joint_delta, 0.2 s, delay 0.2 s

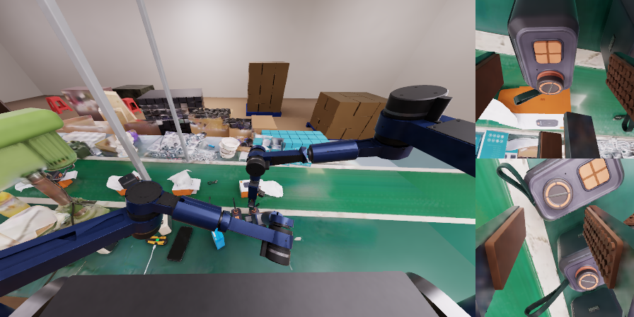R joints 1 78 -76 -86 -74 5, 420 -79 145, 0 -1 -100, -96 28 0, 39. L joints 5 123 -51 -53 84 65, 366 -95 118, 50 8 -86, -16 99 0, 66. Torso joints 119. Base. Camera 19 1 760, 79 -1 -62, -1 -100 0

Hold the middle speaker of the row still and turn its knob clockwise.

R500500500500500500501 L500500500500500500501 B499520500
